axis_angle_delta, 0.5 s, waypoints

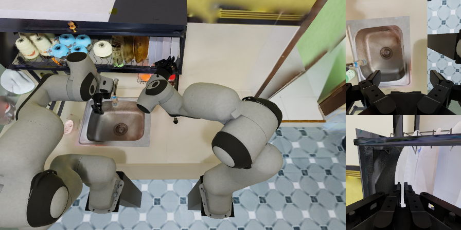R 554 -24 612, 94 -33 -1, 33 94 1, 4. L 328 309 494, 0 0 -100, -100 1 0, 85. Camera -172 -46 1312, 49 0 -87, 4 -100 2

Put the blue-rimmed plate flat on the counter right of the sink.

right position: -0.3 -0.4 4.5; rotation: 0.53 -0.16 -0.83 1.1; gripper: 0.0
